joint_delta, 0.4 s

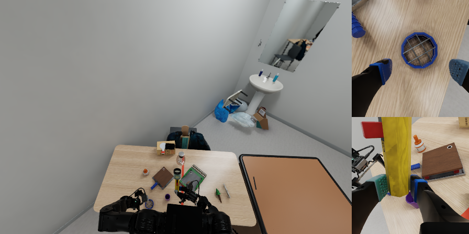R joints -4 29 -36 102 43 22 -3, 219 27 173, 41 87 -29, 72 -50 -48, 30. L joints -9 -76 64 77 -15 -28 -26, 152 252 50, 13 -50 -86, -97 -26 0, 83. Camera -75 47 1195, 70 1 -72, 4 -100 2

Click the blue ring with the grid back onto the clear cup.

R500500500500500500500470 L491549501465509501514501
